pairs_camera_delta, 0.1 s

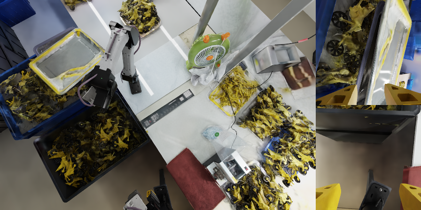R -68 417 641, -25 -15 96, 78 -62 11, 63. L -347 -113 732, -79 -18 58, -48 -40 -78, 28. Camera 955, 0 -18 -98

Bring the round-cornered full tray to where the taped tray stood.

R: position x=+0 y=+0 z=+0 rotation rx=+0.1 ry=+0.0 rz=+0.2 grip=+1 | L: position x=+23 y=+32 z=+16 rotation rx=-0.7 ry=+3.3 rz=-6.8 grip=+1
